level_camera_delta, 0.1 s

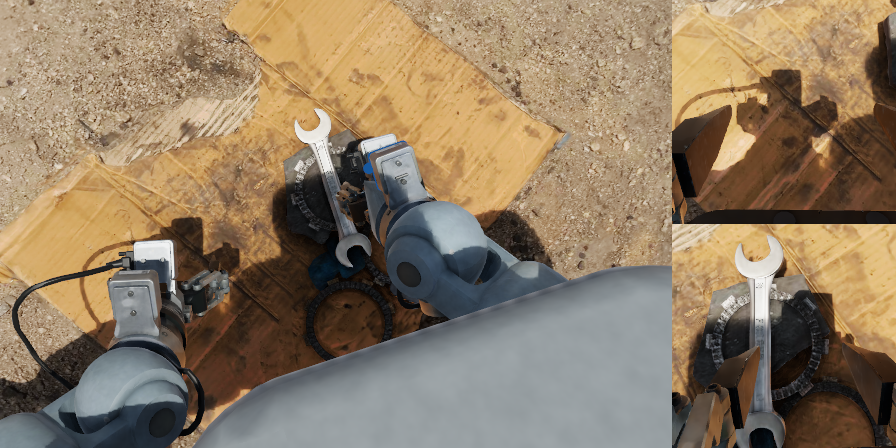R 41 1097 297, -18 86 47, 94 2 34, 56. L -190 1046 182, -4 82 57, 100 0 7, 88. Camera 1208, 0 98 21, 100 0 0

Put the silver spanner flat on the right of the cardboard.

R475517499494503497492 L478488485504504500507
